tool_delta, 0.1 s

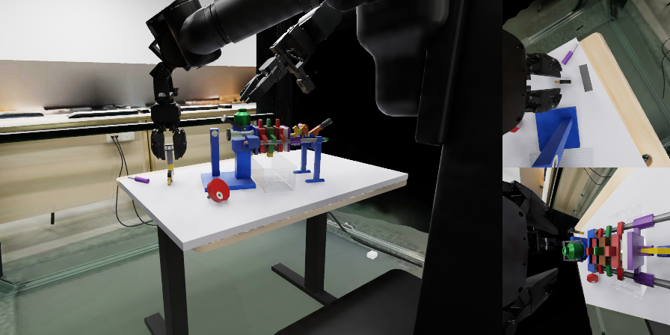R -31 74 973, -69 71 -16, 23 0 -97, 82. L -250 230 975, 0 100 8, 100 0 10, 28. Camera 313, 0 26 96, 100 0 0

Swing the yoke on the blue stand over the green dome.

R500500500500500500499 L505497502500500498499
